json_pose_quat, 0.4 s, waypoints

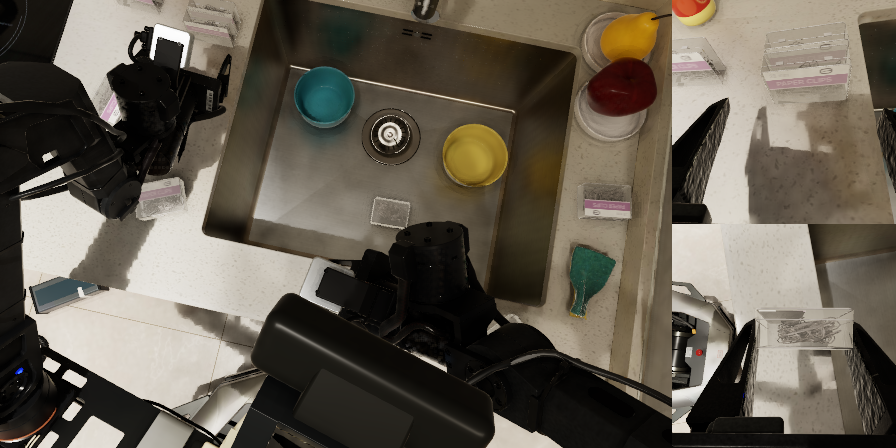R 250 50 325, -6 69 -72, 100 9 0, 48. L 455 363 275, 87 31 -39, 25 -95 -20, 87. Camera 241 33 903, 14 7 -99, 45 -89 0
{"right": {"position": [0.250, 0.050, 0.325], "rotation": [0.277, -0.627, -0.683, -0.252], "gripper": 0.048}, "left": {"position": [0.455, 0.363, 0.275], "rotation": [0.153, -0.833, -0.052, -0.529], "gripper": 0.087}}

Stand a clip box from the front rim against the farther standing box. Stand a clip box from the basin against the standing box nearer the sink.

{"right": {"position": [0.281, 0.082, 0.321], "rotation": [0.351, -0.657, -0.633, -0.212], "gripper": 0.037}, "left": {"position": [0.416, 0.327, 0.312], "rotation": [0.116, -0.823, 0.161, -0.532], "gripper": 0.088}}
